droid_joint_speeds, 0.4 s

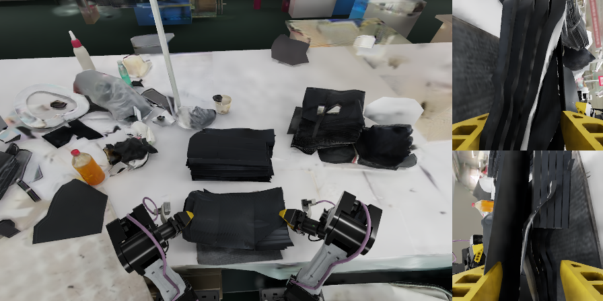R joints -38 112 42 -31 -72 -25, 281 -194 114, 54 78 -30, 3 -38 -93, 45. L joints 36 106 32 -8 73 4, 285 184 118, 60 -75 -29, -1 -37 93, 46. Camera -92 41 970, 65 -1 -76, -3 -100 -1

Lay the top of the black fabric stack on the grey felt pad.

[0.03, 0.09, -0.05, 0.25, 0.06, 0.08, 0.93, -0.02, 0.14, -0.04, 0.24, -0.05, -0.02, 0.96]
